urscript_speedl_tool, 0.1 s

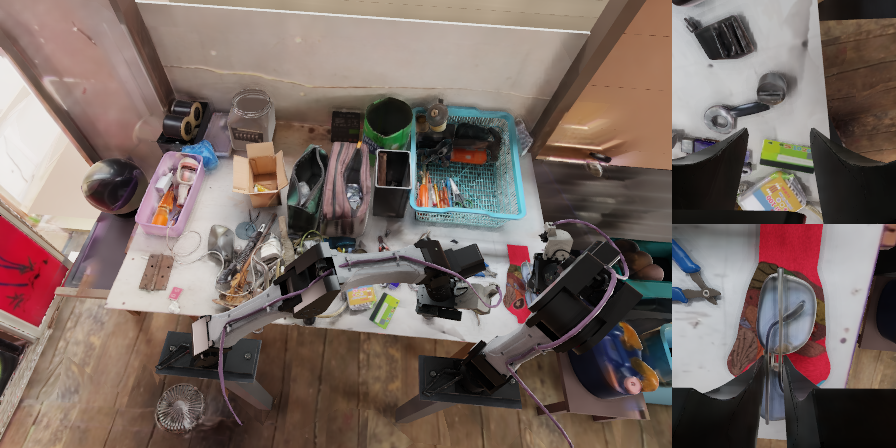R 530 960 388, 0 84 54, 100 1 -1, 15. L 248 940 321, 35 93 -11, -29 -1 -96, 54. Camera 1031, 1 86 50, 100 -2 0

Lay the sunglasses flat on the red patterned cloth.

speedl(in_tool([-0.026, 0.003, 0.044, 0.00, 0.03, 0.00]), a=5) # right
rq_move(255) # right
speedl(in_tool([-0.034, -0.024, 0.151, 0.00, 0.00, 0.00]), a=5) # left
rq_move(93) # left
